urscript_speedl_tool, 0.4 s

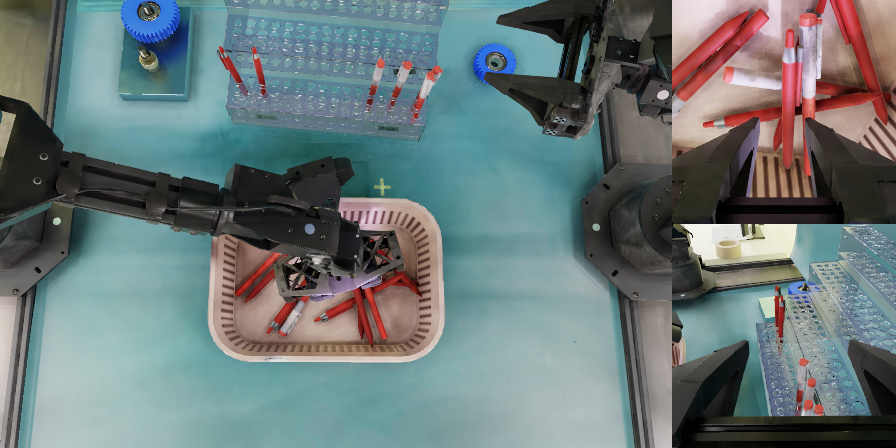R 189 524 306, -96 12 27, 27 -1 96, 63. L 32 728 81, 17 98 -10, 96 -15 26, 26. Camera 793, 2 98 21, 100 -2 0

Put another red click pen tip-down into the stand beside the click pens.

speedl(in_tool([0.000, 0.000, 0.000, 0.00, 0.00, 0.00]), a=5) # right
rq_move(1) # right
speedl(in_tool([-0.001, 0.000, 0.002, 0.00, 0.00, 0.00]), a=5) # left
rq_move(152) # left
